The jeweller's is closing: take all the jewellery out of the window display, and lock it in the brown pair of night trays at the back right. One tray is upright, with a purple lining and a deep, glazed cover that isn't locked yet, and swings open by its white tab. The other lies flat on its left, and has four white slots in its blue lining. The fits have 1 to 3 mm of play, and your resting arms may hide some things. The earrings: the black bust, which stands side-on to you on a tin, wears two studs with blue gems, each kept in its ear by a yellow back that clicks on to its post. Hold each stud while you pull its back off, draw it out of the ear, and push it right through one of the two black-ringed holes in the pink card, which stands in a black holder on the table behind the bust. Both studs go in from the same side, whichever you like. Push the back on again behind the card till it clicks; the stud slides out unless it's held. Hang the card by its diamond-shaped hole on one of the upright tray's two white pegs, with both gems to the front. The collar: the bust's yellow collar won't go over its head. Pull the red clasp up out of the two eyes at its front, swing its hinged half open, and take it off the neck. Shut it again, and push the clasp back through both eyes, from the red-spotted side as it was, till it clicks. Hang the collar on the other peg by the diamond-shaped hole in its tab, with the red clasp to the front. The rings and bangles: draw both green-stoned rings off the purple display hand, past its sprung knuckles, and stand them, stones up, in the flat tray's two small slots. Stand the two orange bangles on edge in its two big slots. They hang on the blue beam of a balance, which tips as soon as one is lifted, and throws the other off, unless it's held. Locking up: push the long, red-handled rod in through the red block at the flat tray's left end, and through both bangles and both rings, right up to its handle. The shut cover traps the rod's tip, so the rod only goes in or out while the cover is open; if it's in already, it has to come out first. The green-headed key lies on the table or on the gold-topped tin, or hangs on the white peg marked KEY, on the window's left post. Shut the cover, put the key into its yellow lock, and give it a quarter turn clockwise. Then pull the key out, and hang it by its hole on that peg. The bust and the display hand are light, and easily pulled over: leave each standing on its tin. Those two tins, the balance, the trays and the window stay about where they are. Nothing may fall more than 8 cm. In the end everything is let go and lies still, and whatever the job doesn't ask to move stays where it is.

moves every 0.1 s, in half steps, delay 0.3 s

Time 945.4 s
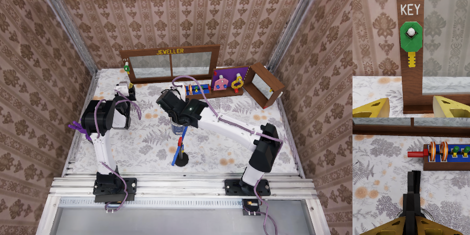C560 R494676374491564576599501511006 L424706430497495600600500503035

R507516496
R507514496
R507516496
R507516496
R507514496
R507514496
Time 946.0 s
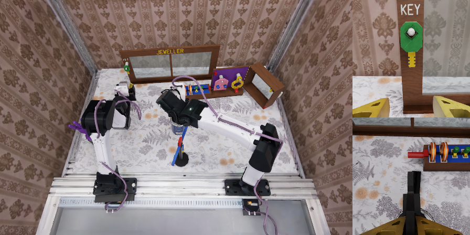C560 R494676374491563577599501511006 L424706430497495600600500503035

R507514496
R507516496
R507516496
R506514495
R508514494
R508516494
R508516494
R508516494
R508516494
R508516494
R500500500500500500494
hold
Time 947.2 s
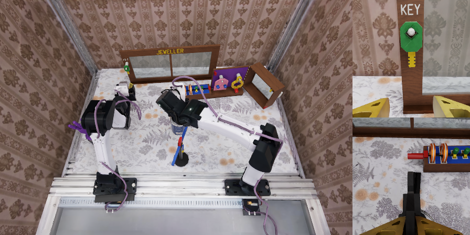C560 R494676374491563578599501511006 L424706430497495600600500503035

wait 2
R500498500
R500496500
R501492497
R503488496
R505488493497500499494
R508488489495500498494
R509488487494500496494
R509488487495498498494
R504488489
R503486492
R501486493
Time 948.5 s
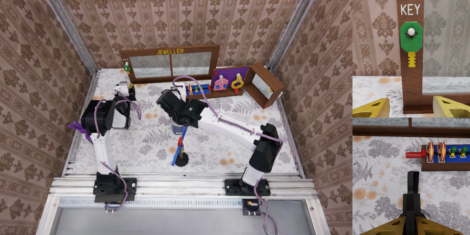C560 R495676374492564577599500510006 L424706430497495600600500503035

R501486493
R501486493
R501486493
R501486493
R501486493
R500488496
R500492496
R500492496
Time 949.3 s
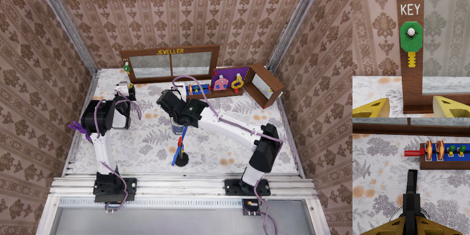C560 R495676373493564576599499510006 L424706430497495600600500503035

R499492498
R499490498
R499490498
R499490498
R499490498
R499490498
R499490498
R499492498
R502494499
R502494499
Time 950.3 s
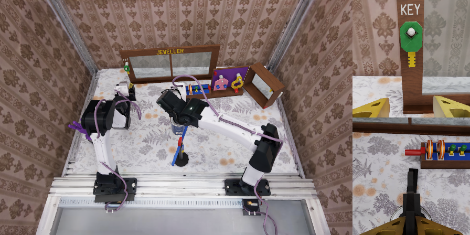C560 R495676373492565576599499511006 L424706430497495600600500503035

R502494499
R502494499
R502494499
R502494499
R502494499
R502494499
R502496499
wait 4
R500502500
R500504500
R500508500
R500508500
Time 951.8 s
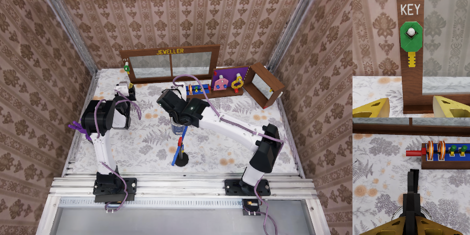C560 R495675373491565576599500511006 L424706430497495600600500503035

R500510500
R500512500
R498516501
R498518501
R498520501
R498520501
R498520501
R496518502
R496518502
R496516502
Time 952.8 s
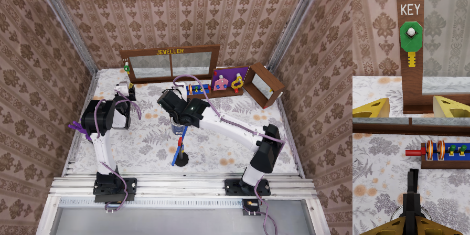C560 R495675372492565576599500511006 L424706430497495600600500503035

R496516502
R496514502
R496514502
R496514502
R496514502
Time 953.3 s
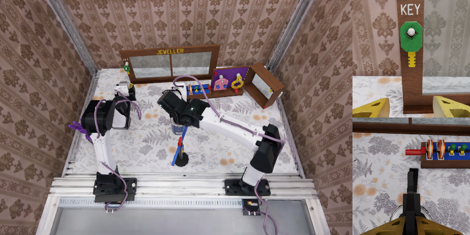C560 R495676372492565576599500511006 L424706430497495600600500503035

R496514502
R498512501
R498508501
R498508501
R498508501
R500508500
R500508500
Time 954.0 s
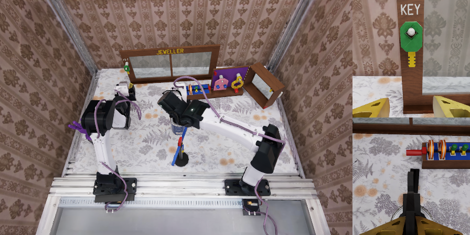C560 R495676372491564576599501511006 L424706430497495600600500503035

R498508501
R500508500
R500508500
R500508500
R500508500
R500508500
R500508500
R500508500
R500508500
R500508500
R500508500
R500508500
R500508500
R500506500499500498528
R500502500499500498528
R502500499499500498520
R504498498
R504500498
hold
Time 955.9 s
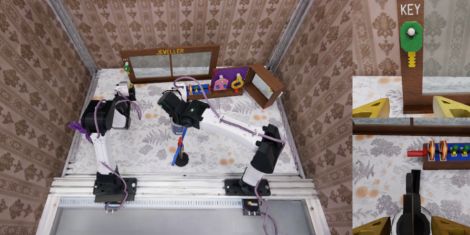C560 R495676373490564577599502511032 L424706430497495600600500503035

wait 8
R503494492
R503486487
R503474474
R505462464
R510452457
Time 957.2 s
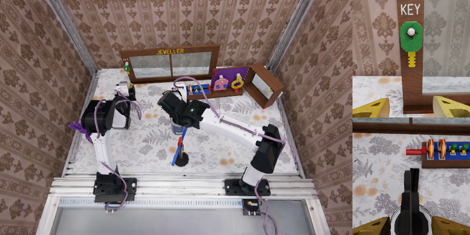C560 R495677372491564576599501511033 L424706430497495600600500503035

R516448454
R521456465503506501500
R521468474503506501500
R519482489502506499500
R516490497
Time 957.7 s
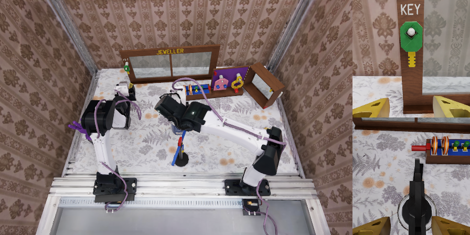C560 R494671364488565575599502514033 L424706430497495600600500503035

R512490501
R510488502
R510488502
R508488503
R508488503
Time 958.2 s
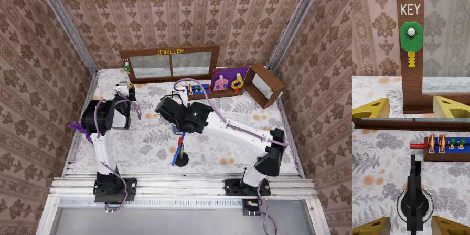C560 R495669362489565575599502512033 L424706430497495600600500503035

R508488503
R508488503
R508488503
R507488501
R505490502
R503494501
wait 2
